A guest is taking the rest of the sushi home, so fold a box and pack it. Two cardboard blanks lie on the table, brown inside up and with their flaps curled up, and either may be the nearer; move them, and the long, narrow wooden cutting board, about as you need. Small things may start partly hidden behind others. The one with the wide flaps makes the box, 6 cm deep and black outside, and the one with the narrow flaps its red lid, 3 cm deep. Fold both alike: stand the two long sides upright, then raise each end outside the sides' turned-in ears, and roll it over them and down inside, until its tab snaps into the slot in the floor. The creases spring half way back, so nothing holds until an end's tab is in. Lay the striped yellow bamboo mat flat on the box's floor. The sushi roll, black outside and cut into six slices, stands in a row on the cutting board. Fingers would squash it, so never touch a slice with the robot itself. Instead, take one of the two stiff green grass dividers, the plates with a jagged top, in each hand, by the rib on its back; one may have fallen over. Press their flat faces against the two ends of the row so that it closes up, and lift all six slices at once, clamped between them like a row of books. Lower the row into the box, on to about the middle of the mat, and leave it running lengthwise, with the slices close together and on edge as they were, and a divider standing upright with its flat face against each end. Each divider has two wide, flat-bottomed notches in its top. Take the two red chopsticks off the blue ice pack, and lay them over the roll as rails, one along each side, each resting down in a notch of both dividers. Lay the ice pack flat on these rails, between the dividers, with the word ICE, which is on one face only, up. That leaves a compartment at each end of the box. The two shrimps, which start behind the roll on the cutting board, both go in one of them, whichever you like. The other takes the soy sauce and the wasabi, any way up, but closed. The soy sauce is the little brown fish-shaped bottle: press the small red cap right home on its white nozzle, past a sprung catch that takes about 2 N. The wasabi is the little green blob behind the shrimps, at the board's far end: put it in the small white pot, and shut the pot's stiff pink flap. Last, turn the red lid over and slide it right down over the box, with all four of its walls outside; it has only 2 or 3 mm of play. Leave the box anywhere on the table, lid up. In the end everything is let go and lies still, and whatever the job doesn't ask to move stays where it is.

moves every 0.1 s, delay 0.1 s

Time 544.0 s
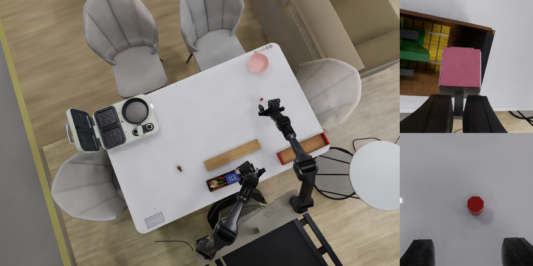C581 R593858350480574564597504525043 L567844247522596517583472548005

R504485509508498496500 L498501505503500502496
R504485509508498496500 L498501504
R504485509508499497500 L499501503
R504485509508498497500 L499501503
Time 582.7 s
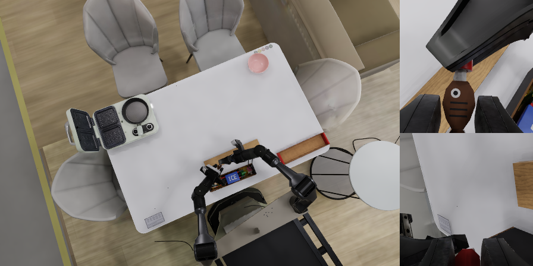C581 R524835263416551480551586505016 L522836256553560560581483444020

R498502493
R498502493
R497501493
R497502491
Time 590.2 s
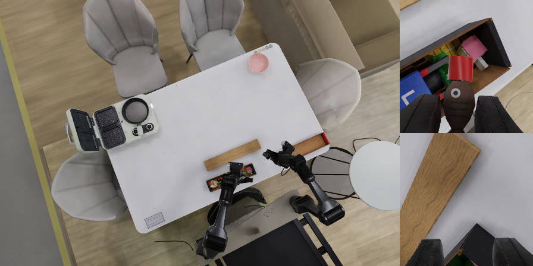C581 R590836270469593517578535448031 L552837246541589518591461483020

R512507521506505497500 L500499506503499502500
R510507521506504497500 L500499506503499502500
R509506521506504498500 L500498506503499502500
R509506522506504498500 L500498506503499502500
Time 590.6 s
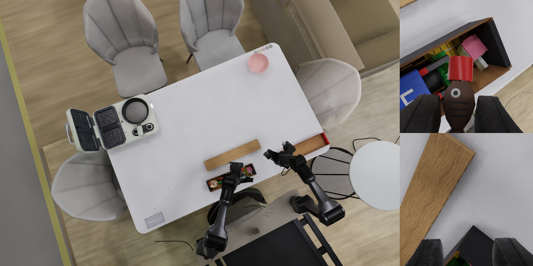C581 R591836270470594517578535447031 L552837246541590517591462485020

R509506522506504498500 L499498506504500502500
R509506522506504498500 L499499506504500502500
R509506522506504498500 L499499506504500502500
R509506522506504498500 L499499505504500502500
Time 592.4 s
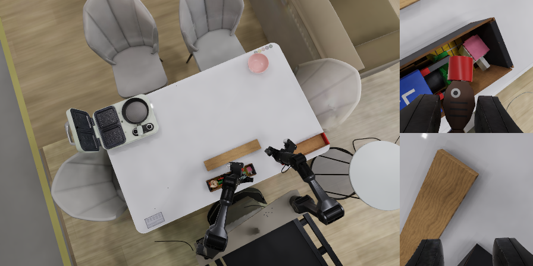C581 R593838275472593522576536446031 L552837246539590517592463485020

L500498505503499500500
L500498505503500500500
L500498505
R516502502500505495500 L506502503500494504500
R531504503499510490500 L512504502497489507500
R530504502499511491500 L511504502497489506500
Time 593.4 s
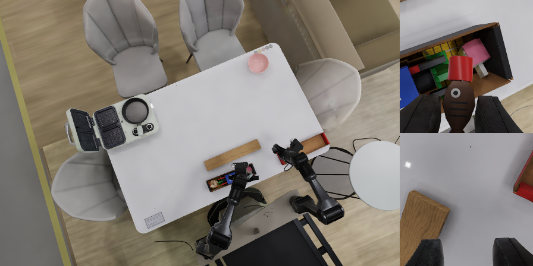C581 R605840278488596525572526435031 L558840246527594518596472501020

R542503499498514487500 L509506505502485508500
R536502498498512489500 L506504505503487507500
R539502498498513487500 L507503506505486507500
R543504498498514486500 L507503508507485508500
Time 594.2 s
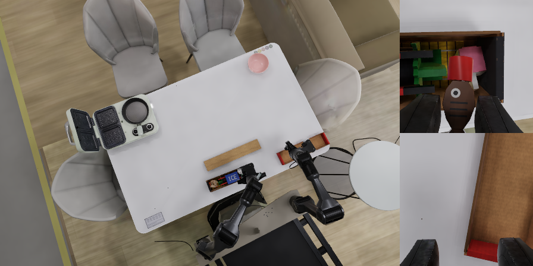C581 R624841280512596525558514420038 L564845246510597524595484528020

R536510496497511488538 L504496510508492503500
R531508496497509489537 L500495510507496503500
R527507496497507490523 L497494510506499503500
R523505497497506491505 L496493509506500502500
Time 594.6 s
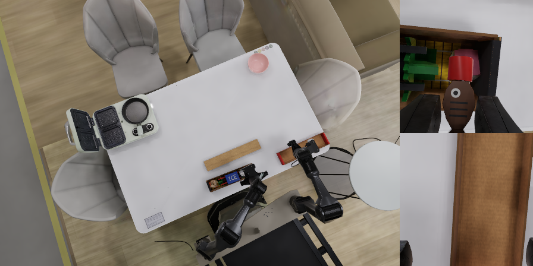C581 R633845280524595521549507413080 L567846247504596528591485539020

R520505496498505492500 L496493508506501502500
R519504496498505492500 L496493508505501502500
R519503497498504493500 L496493507505501502500
R519503498498504493500 L495493507505501503500
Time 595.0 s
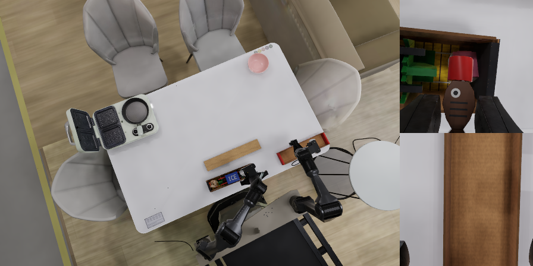C581 R637847280528594519545504411082 L567846247504596528591485539020

R518503497498504493500 L495493507505501503500
R515502497498503493500 L495493507505501502500
R513500496498502494500 L496493507505501502500
R511499496498501494500 L495493507505501503500
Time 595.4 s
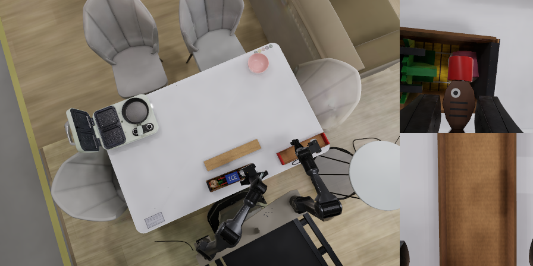C581 R639848280531594518543503410082 L567846247504596528591485539020

R511499496498501495500 L495493507505501503500
R511499496498501495500 L495493507505501502500
R510499496498501495500 L495493507505501502500
R510499496498501495500 L495493507505501503500
R510499496498501495500 L495494507505501503500
R510499496498501495500 L495493507505501502500
R510498496498501495500 L495493507505501502500
R510498496498501495500 L495494507505501503500
R508499497499501496500 L495494507505501503500
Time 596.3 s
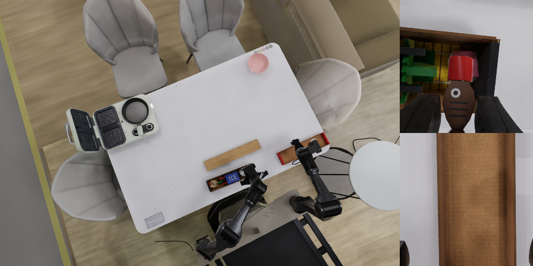C581 R639848280532593518543503410082 L567846247504596528591485539020

R507499497499501496500 L495493507505501502500
R507499497499501496500 L495493507505501502500
R507499496499500496500 L495493507505501503500
R507499496498500496500 L495493507505501503500
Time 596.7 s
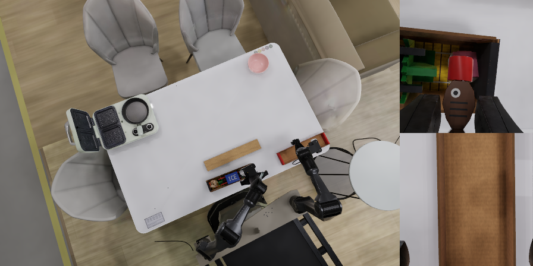C581 R640848280532593518542503409082 L567846247504596528591485539020

R506499497498500497500 L495493507505501502500
R506498497499500497500 L495493507505501502500
R506498497499500497500 L495493507505501503500
R506498497499500497500 L495493507505501503500
R506498497499500497500 L495494507505501502500
R506498497499500497500 L495493507505501502500
R506498497498500497500 L495493507505501503500
R506498497498500497500 L495494507505501503500
R506498497499500497500 L495493507505501502500
R506498497499500497500 L496493507505501502500
R506498497499500497500 L495493507505501503500
R506498497499500497500 L495493507505501503500
R506498497499500497500 L495493507505501502500
R506498497498500497500 L495493507505501502500
R506498496498500497500 L495494507505501503500
R506498497498500497500 L495493507505501503500
R506498497499500497500 L495493507505501502500
R506498497499500497500 L495493507505501502500
R506498498499500497500 L495493507505501503500
R506498497499500497500 L495493507505501503500
R506498497499500497500 L495493507505501502500
R506498497499500497500 L495493507505501502500
R506498497498500497500 L495493507505501503500
R506498496498500497500 L495493507505501503500
R505498497499500497500 L495493507505501502500
R505499498499500497500 L495493507505501502500
R505499498499500497500 L495493507505501503500
R505499497 L495493507505501503500
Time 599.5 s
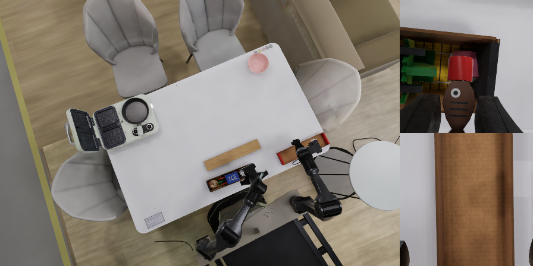C581 R640848280533593518542502409082 L567846247504596528591485539020

R504499497 L495493507505501502500
R504499497 L495493507505501502500
R504498498 L495494507505501503500
R504498498 L495494507505501503500
R504498498 L495493507505501502500
R504498498 L495493507505501502500
R504498498 L495493507505501503500
R504499497 L495493507505501503500
R503499497 L495493507505501502500
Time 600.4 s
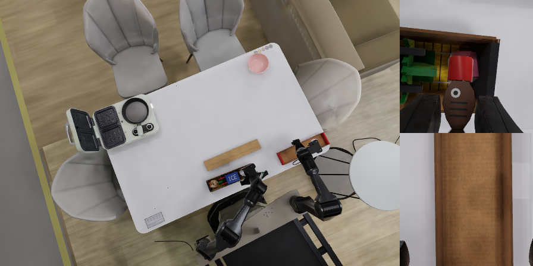C581 R641848280534592518543502410082 L567846247504596528591485539020

R501499498 L495493507505501502500
R501500498 L495493507505501503500
R501500498 L495494507505501503500
L495494507505501502500
L495493507505501502500
L495493507505501503500
L495493507505501503500
L495494507505501502500
L495494507505501502500
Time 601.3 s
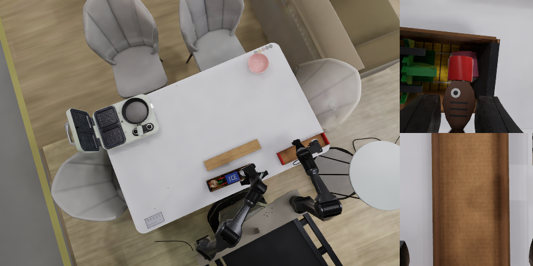C581 R641848280535592517543501410082 L567846247504596528591485539020

L495493507505501503500
L495493508505501503500
L495493508505501503500
L494492508505501503500
L494492508505501503500
L493493509505501503500
L493492509505501503500
L494493508505501503500
L494494507505501503500
L494495506504501503500
L494496506504501503500
L494496506505501503500
L494496506505501503500
L495496506504501503500
L495495506505501503500
L495495506505501503500
L495495506504501503500
L495495506504501503500
L495495506505501503500
L495495506505501503500
L495495506504501503500
L495495506504501503500
L495495506505501503500
L495495506505501503500
L495495506504501503500
L495494506504501503500
L495494506505501503500
L495494506505501503500
L495494506505501503500
L495495506504501503500
L494494506504501503500
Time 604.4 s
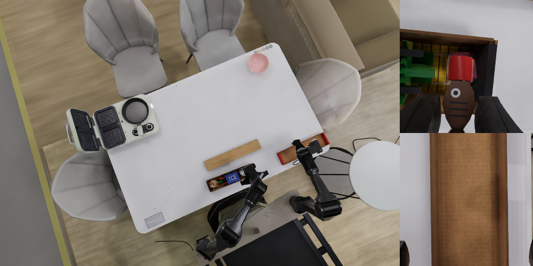C581 R641848280535592517543500410082 L567846247504596529591485538020

L495494506504501502500
L495494506504501501500
L495494506504501501500
L495494506503501502500
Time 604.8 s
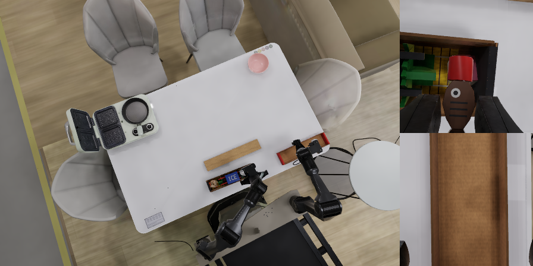C581 R641848280535592517543500410082 L567845248503595530591485538020

L494494506503501502500
L494494506503501502500
L495495505503500502500
L495495504503500502500
L496496504503500502500
L496496504503500502500
L496495504503500502500
L496496504503501502500
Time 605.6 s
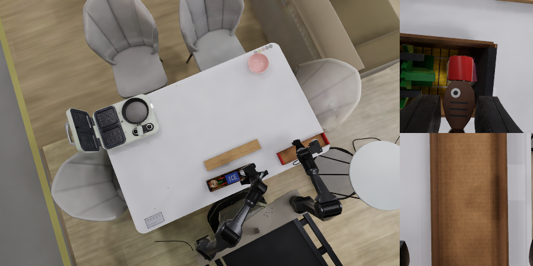C581 R641848280535592517543500410082 L567845248503595530591485538020

L496496504503501502500
L496496504503501502500
L496496504503501502500
L496496504503501502500
L497496503
L498497502
L499497501
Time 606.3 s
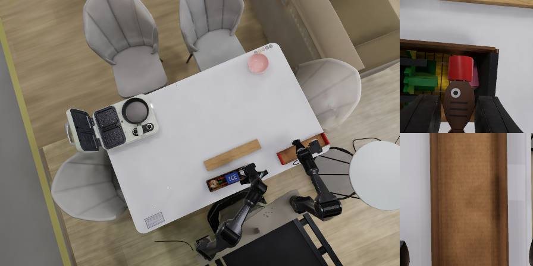C581 R641848280535592517543500410082 L566845249502595532592486537020

L500497500
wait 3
L500505500501500500500
L500512500502500500500
L500517501503500500500
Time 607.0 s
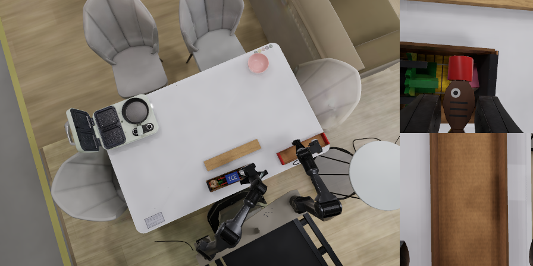C581 R641848280535592517543500410082 L566845249502594533592486537020

L500518502503499500500
L501515502
L501512502
L501512501
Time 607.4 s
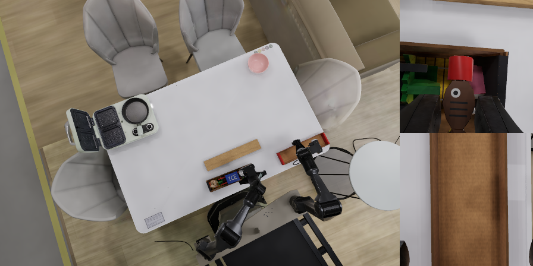C581 R641848280535592517543500410082 L565850249501594535592485537020

L501512501
R505508502 L501510500
R511516504 L500508500
R514522506 L500507500
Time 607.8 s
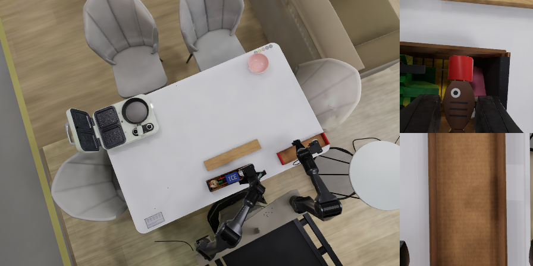C581 R642849279535592516542500409082 L566852249502593536592484537020

R515525509 L500507500
R511523508 L500506500499500501514
R507521507 L500506500499500501509
R504518506 L500506500
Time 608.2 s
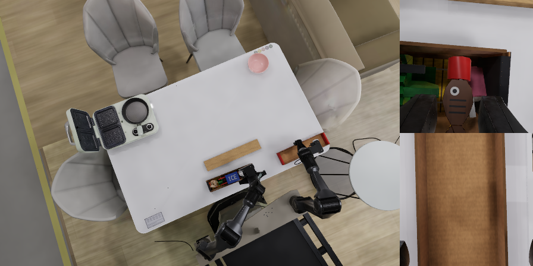C581 R646855280536592516542500409082 L566852249502593536592484536027

R503518505 L500506500
R502513504 L500506500
R501508503 L500505500
R500504503 L500495500
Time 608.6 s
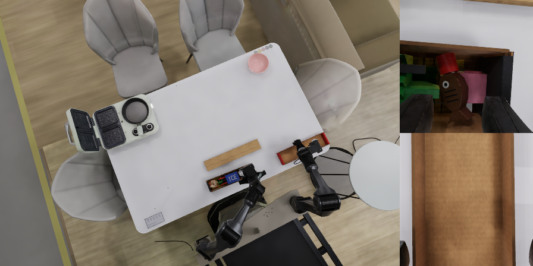C581 R647859281536592516543500410082 L565853249501593536592485537029

R501503503 L500486499
R500503503 L500486500
R500503503 L500484497500500500515
R500503503 L500482495500500499515
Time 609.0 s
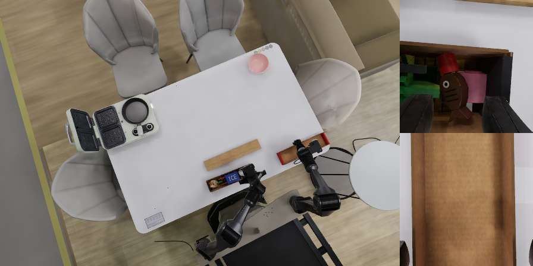C581 R647860281536592517543500409082 L565852249500594535592486537033

R500503503 L500480494501500499508
R500503503 L500480495
R500502502 L500482495
L499484495
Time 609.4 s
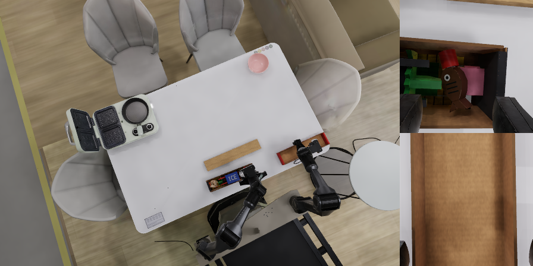C581 R647860281535592517543500409082 L565849248501593536592485536043

L499484496
L499484496
L500487497
L500489497
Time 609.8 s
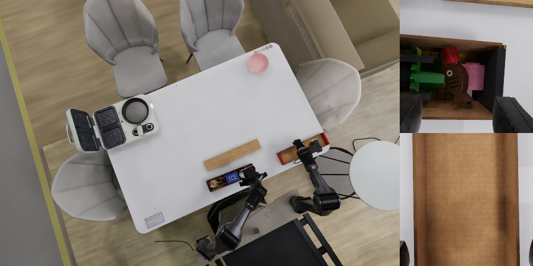C581 R647860281535592517543500409082 L565846247500593536592486537043

L500492498
L500492499
L500493499
L500493499
L500493499
L500493499
L500493499
L500494499
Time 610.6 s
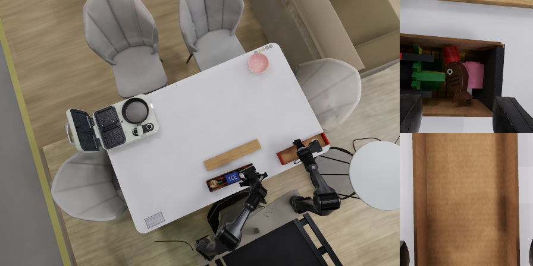C581 R647860281535592517542500409082 L565845246500593536592486537043

L501496499
hold
hold
hold
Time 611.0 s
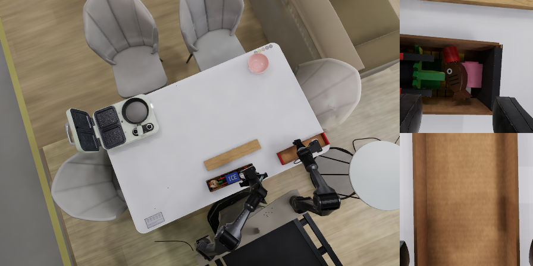C581 R647860281535592517542500409082 L565844246501593536592485537043

R500505500
R500509500
R500512500
R501512501
R502514499
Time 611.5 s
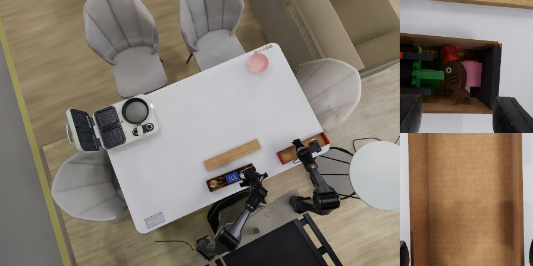C581 R647862282534592518542502409082 L565843246501593536592485537043

R502514497
R501509499
R501507501
R501507501
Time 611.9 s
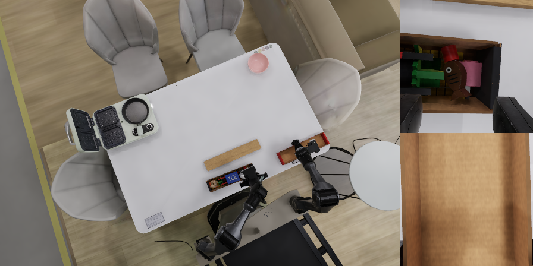C581 R647867282534592517542501409082 L565843246501593536592485537043

R501508500
R501505500
R501502500
hold
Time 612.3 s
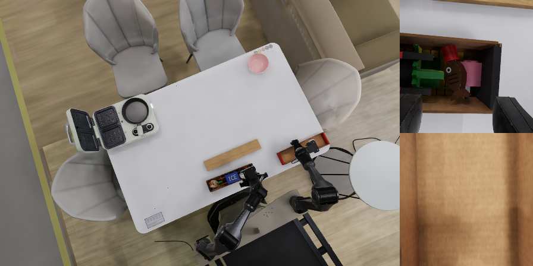C581 R647869282534592517542501409082 L565843246501593536592485537043

hold
hold
R501499499499500499495
R500500499499500499495
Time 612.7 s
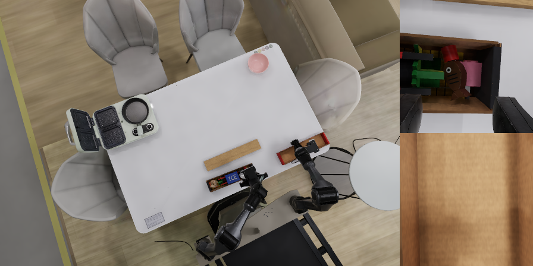C581 R647869282535592517542501409081 L565843246501593536592485537043

R500500499499500500490
R500500499499500500490
R500500499499500499490
R500500499499500499495
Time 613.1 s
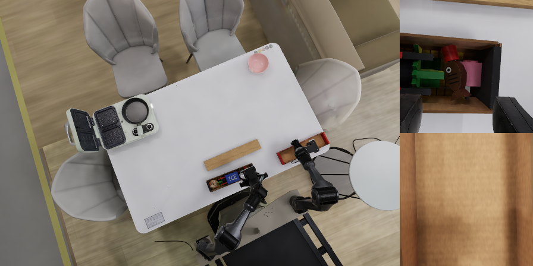C581 R647869282535592517542501409078 L565843246501593536592485537043

R500500499499500500495
R500500499499500500495
R500500499499500499505
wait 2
R500487499 L492498497495497495500
R500474499 L484497493490495490500
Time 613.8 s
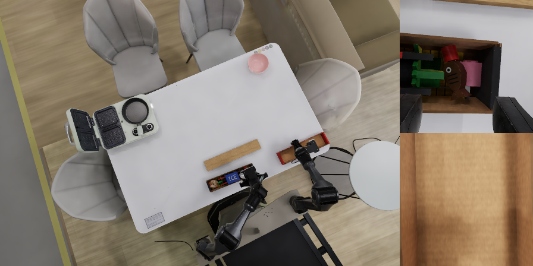C581 R647869282535592517542501409078 L565843246501593536592485537043

R500463499 L479495489487493486507
R498457500 L476496488486492484507
R486461502502496503500 L481497488487493485507
R473466504502493505500 L486497490489493486500
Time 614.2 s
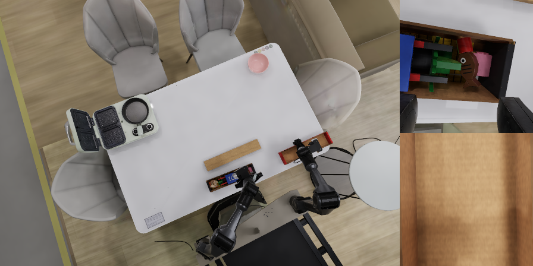C581 R648861282536592516542499409078 L560840244512596527587477544049

R464469507503490507500 L490497490490494487500
R472478506502492506500 L494500492493496491500
R470480503502492507500 L495500493493496490500
R465480501502492509500 L495498493493495488500
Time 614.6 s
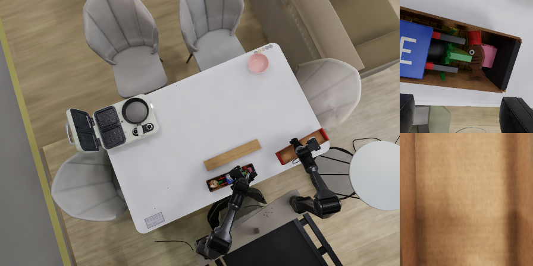C581 R639852283529594520548503412078 L556837242524595520580469552053

R458477501502491511500 L494496492493494486500
R468481501502493508500 L496499494494495490500
R466482500501492509500 L497498495494495489507
R462482498501491511500 L497496495494494487507
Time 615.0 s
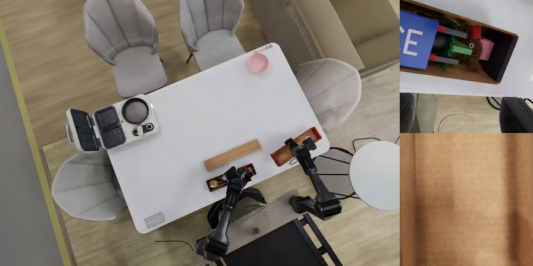C581 R629848283519596521554508416078 L553834241533593519574462556055

R455480497501490514500 L497494494494493485500
R465483498501492511500 L499497496495495488500
R464484497501492511500 L499496497495495488500
R460483495501492513500 L499494498495494486500
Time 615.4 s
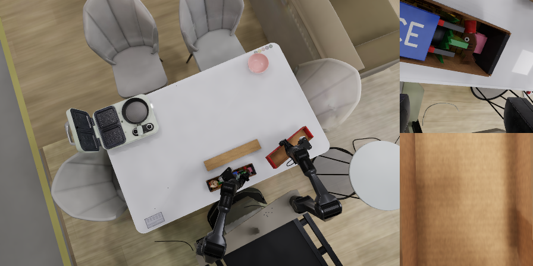C581 R619844281508598520559512420078 L551831240542589519567456560059

R453481493501491515500 L498492498495493484500
R450479492501490517500 L497489499496492482507
R449479491501490518500 L497488500496492482507
R450479490501490518500 L498488500497492482500
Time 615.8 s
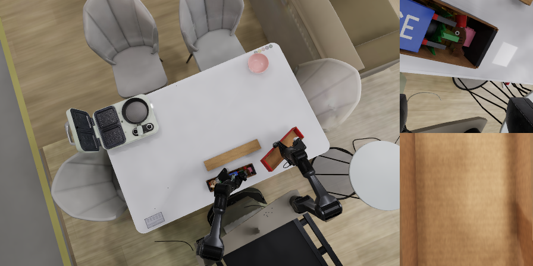C581 R609842279497598519563517424078 L549827240550584521559449563063

R450478489501490518500 L498487502498491481500
R449477488501490519500 L497486503498491480500
R452477488501491518500 L497486505499491481500
R451476487501491519500 L496485507500490481506
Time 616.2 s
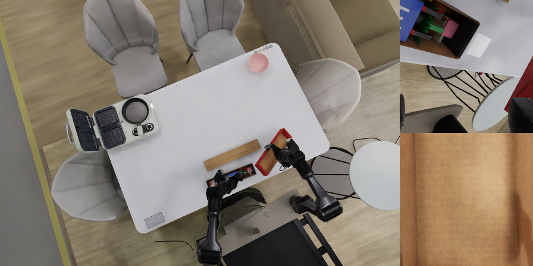C581 R596838275481597516567524430078 L546822240560576526546441566066

R450474487502491521500 L495484508501490481506
R452473488502492520500 L495485508500490481500
R451471489503492521500 L493483509501490481500
R449469488503493523500 L492482510502489480500
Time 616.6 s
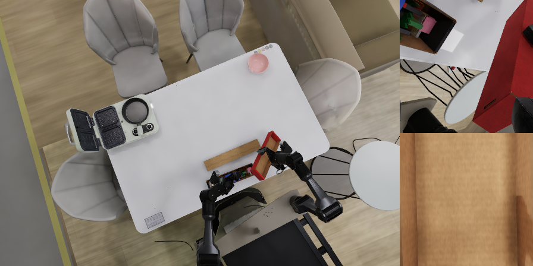C581 R583835269465593510569533435078 L542816241568565535531432567071

R453469490503493522500 L492483510502490481500
R453466488503494523500 L490482511503489481507
R452464486502493524500 L488481511503489480507
R456465488503495523500 L489482511503490481500
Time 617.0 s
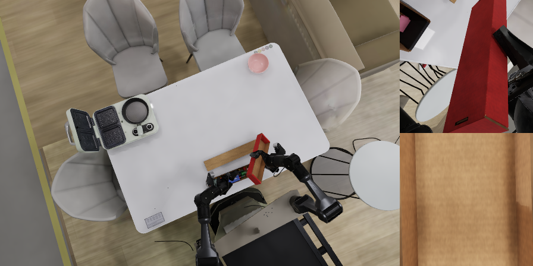C581 R572830264451587505568542440078 L538811243571554545516425564076

R455463487502495524500 L487481511504489480500
R454460486502495526500 L484479511505488480500
R460463487502496523500 L486482510504490481500
R461460485501496524500 L482480511505489481506
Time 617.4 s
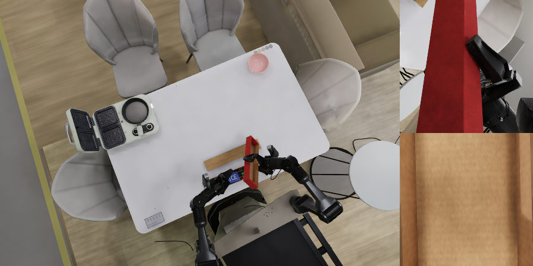C581 R563825260438579502565552444078 L533806244572543555502420560077

R460457484501496526500 L479478511506488480506
R465460486501497524500 L482481510505490482500
R466456485500497525500 L489487508502493485500
R466452484500498527500 L496493507500496488500
